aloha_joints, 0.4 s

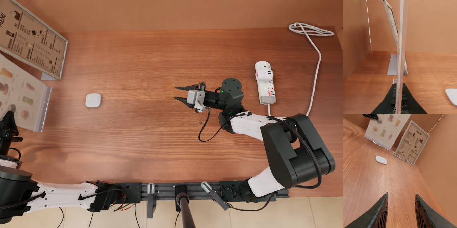R joints 18 103 38 56 -56 -42, 343 3 162, 28 96 -10, 82 -18 55, 33. L joints 73 112 51 44 74 15, 270 593 163, 100 -2 -7, -2 -100 2, 3. Camera 68 25 777, 30 1 -95, -2 -100 -1
[1.270, 1.947, 0.888, 0.774, 1.295, 0.256, 0.04, 0.312, 1.806, 0.664, 0.970, -0.974, -0.731, 0.38]

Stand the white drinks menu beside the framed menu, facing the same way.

[1.271, 1.981, 0.873, 0.814, 1.297, 0.256, 0.00, 0.312, 1.806, 0.664, 0.970, -0.974, -0.731, 0.37]
